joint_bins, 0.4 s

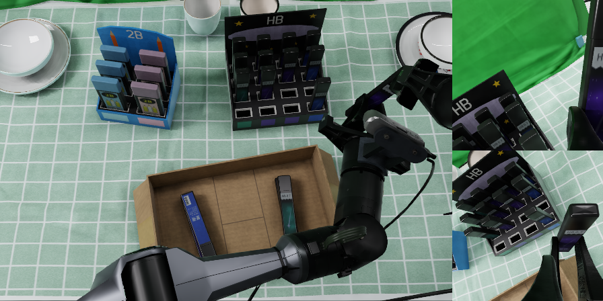R joints 6 72 -75 8 62 27, 324 -239 290, 58 19 -79, -28 -87 -40, 61. L joints -72 135 -112 90 58 -81, 357 -201 193, 96 -22 -20, -28 -87 -41, 22. Camera 4 -2 851, 39 2 -92, 1 -100 -1

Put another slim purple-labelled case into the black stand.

128 128 128 128 128 128 155 128 129 127 128 128 128 0
